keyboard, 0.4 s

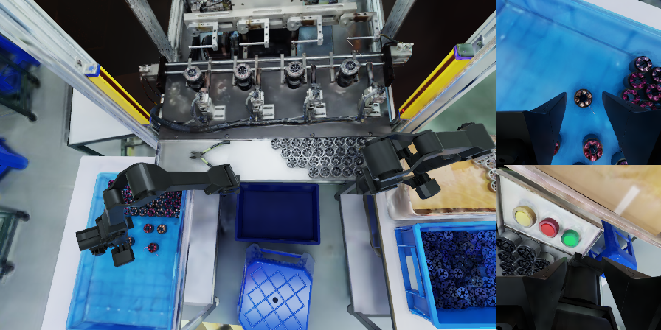R 361 833 206, -34 94 -3, 42 12 -90, 43. L -563 931 3, -45 87 -21, -41 0 91, 45. Camera 1022, -10 95 28, 99 11 0

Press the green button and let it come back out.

esc
